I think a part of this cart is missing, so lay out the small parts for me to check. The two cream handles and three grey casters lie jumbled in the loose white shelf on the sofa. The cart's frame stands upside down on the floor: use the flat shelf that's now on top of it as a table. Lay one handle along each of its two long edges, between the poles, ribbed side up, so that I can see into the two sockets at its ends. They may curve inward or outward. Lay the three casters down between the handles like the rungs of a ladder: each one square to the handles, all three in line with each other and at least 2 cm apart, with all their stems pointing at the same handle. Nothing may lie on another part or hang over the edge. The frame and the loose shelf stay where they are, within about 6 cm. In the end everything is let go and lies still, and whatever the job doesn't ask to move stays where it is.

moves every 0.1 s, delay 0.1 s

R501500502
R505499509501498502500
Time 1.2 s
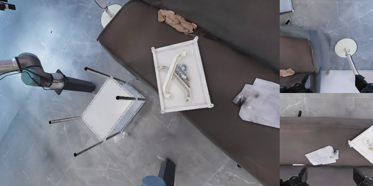C571 R543591165531588537424499565088 L302591373531588536423501564088

R510499519503496504500
R517499532504494506500
R523500547506492509500
R528504563508489512500
R532509580509487515500
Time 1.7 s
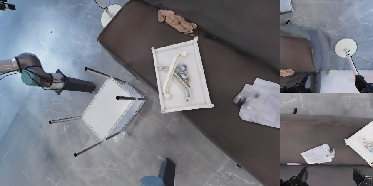C571 R547591172525588541421494561088 L302591373531588536423501564088

R533517597509485518500
R531526613509484520500
R525538628508483523500
R517533602506487518500
R509543611505487519500
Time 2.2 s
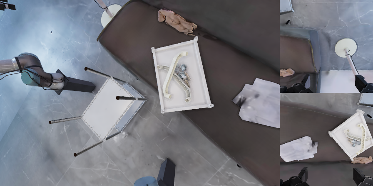C571 R557596201501586551416473547088 L302591373531588536423501564088

R500555621504486521500
R497546598503489517500
R487560612503488519500
R474574621502487521500
R476562598501490517500
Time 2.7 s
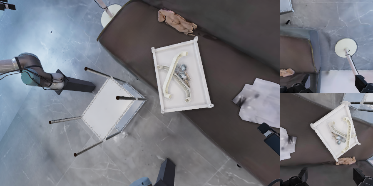C571 R557612237476581553418453533088 L302591373531588536423501564088

R463576608500488519500
R470558579499492514500
R457573590499490516500
R443587597497489518500
R451573578498491515500
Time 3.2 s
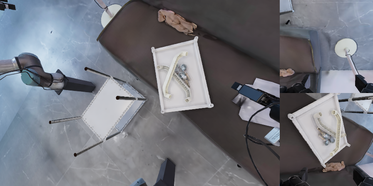C571 R548631263458575550424440526088 L302591373531588536423501564088

R438584582497491516500
R428591579496491516500
R441573561497493513500
R434578560496492513500
R432577553495492513500
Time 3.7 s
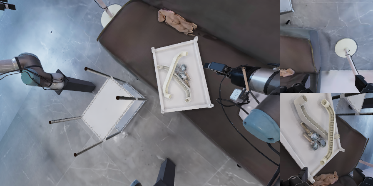C571 R530656287441569543432429521088 L302591373531588536423501564088

R431576549495493512500
R437569541495494511500
R450554530496495508500
R467536519498497505500
R480522511499498503500
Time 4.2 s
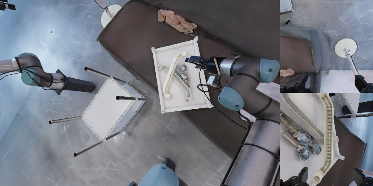C571 R512676301431563536440423520088 L302591373531588536423501564088

R490512506
R495506503
R498503501
R499502501
hold
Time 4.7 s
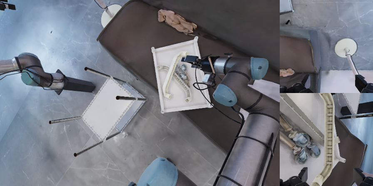C571 R508680303429562534441422519088 L302591373531588536423501564088

hold
hold
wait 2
R496503501500500500469
R492506502500500500469
R487510501500500500469
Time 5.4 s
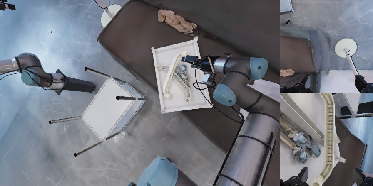C571 R508680303429562534441422519088 L302591373531588536423501564088

R483513500
R481514499499500500481
R480514498
R484511498
R484511498
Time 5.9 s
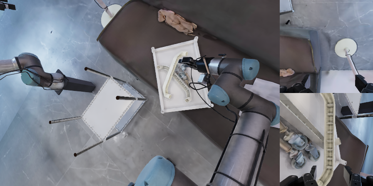C571 R503684303429562534441422519057 L302591373531588536423501564088

R485511498
R487509498
R487509499
R487509500499500501500
R487509500
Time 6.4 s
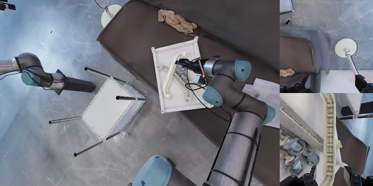C571 R499687303429562534441422520057 L302591373531588536423501564088

R490508500
R491508500
R492507501
R492507502
R492507502
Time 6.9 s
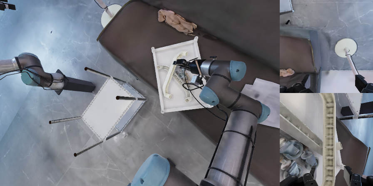C571 R496689303429562534441422520057 L302591373531588536423501564088

R493506502
R494506502
R494505501
R495505501
R495505501
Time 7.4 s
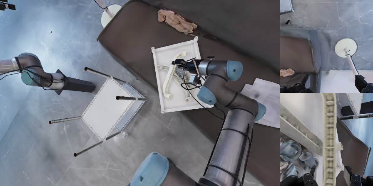C571 R494691304429562534441421520057 L302591373531588536423501564088

R495504501
R495504501
R496504501
R496504501
R497503501
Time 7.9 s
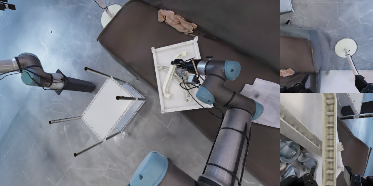C571 R493692305429562534441421520057 L302591373531588536423501564088

R497503500
R497503501
R497503501
R497503501
R497503501
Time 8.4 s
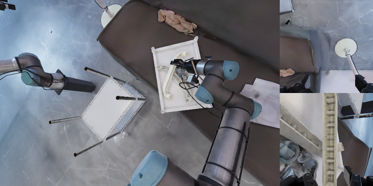C571 R492692305429562534441421520057 L302591373531588536423501564088

R497503501
R497502501
R497502501
R498502501500500500460
R498501500500500500460
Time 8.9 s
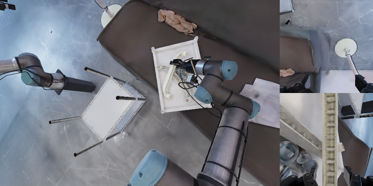C571 R491693306429562534441421520057 L302591373531588536423501564088

R499501500500500500460
hold
R499501500500500500460
R499501499500500500468
R500501499500500500468
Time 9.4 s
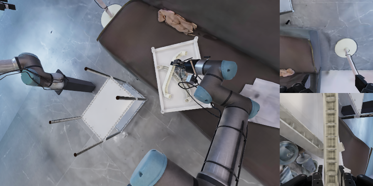C571 R491693306429562534441421520033 L302591373531588536423501564088

R500500499500500500468
hold
hold
hold
hold
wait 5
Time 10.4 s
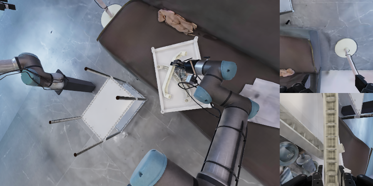C571 R491694305429562534441421520033 L302591373531588536423501564088

hold
hold
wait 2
R500496500
R500491501
R500479500
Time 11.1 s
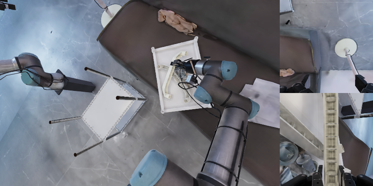C571 R491693305429562534441421520033 L302591373531588536423501564088

R500468500
R488456496502492497490
R477448492505485495490
R460442487507478492490
R446438482509473491490
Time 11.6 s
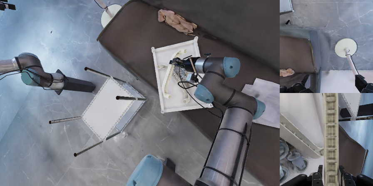C571 R489683305428563531439422516033 L302591373531588536423501564088

R437437478510471490490
R449451482508477492490
R445452481508476492490
R442451480508476492490
R435447478509473491490
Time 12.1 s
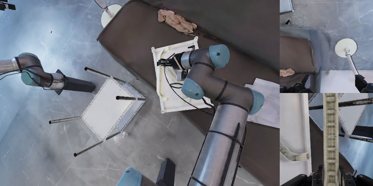C571 R473666300428567518431428492033 L302591373531588536423501564088

R430444475510471490490
R445456480508478492490
R443455480508477492490
R441454479508476492490
R435450477509474491490
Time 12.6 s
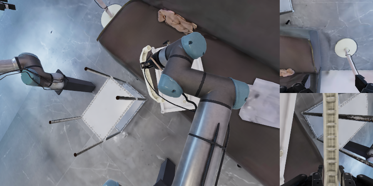C571 R455652294432573505430437467033 L302591373531588536423501564088

R429446475510471490490
R444457480508478492490
R442456480508477492490
R440455479508476492490
R434450477509473491490
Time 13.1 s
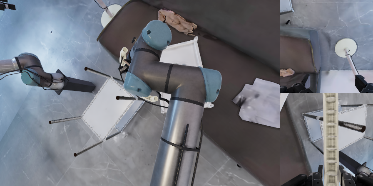C571 R437637287439579495436447445032 L302591373531588536423501564088

R429446475509471490490
R444458480507477492490
R442457480508477492490
R440456479508476492490
R434452477509474491490
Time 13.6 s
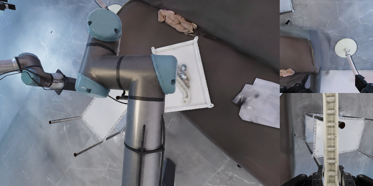C571 R418623281448585487449458425032 L302591373531588536423501564088

R434453478509472490490
R437456478510470490490
R446463481510470489490
R454469484510469489490
R468479489508476492490
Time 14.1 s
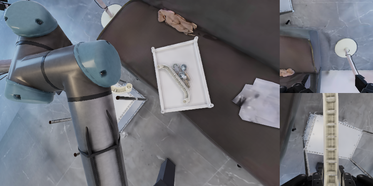C571 R400609275462591483469471409032 L302591373531588536423501564088

R479488493505484494490
R488495496503491497490
R494499498501495498490
R497501499
R498502500
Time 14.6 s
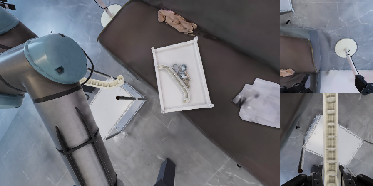C571 R393604273470594483483477404032 L302591373531588536423501564088

R499502500
R499502500
hold
hold
hold
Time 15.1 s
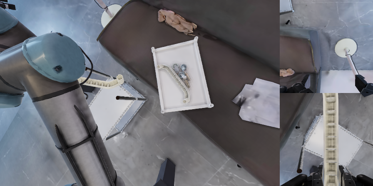C571 R393605273471594482485477404032 L302591373531588536423501564088

hold
R499503500
R494512499500497499490
R487525496501493498490
R478541491502487497490
R470559485502481495490
R463577477503476494490
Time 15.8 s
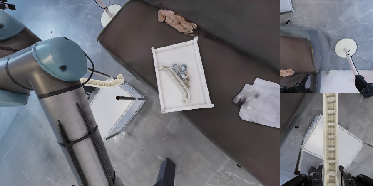C571 R390611272473594481489477403032 L302591373531588536423501564088

R458593467503471493490
R456606456503467492490
R456616443503464491490
R467591452502471493490
R471594441502470492490
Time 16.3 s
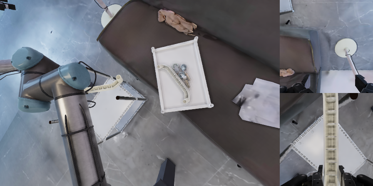C571 R378640262487596477517480404032 L302591373531588536423501564088

R475597431501469492490
R479605417501466491490
R485582432501472493490
R490582424501471493490
R496579419501471493490
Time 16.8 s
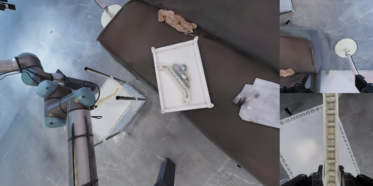C571 R370669242502597476545478413032 L302591373531588536423501564088

R502580413501470493490
R507576411500471493490
R511566417500473494490
R512553429500478495490
R510537447500483496490
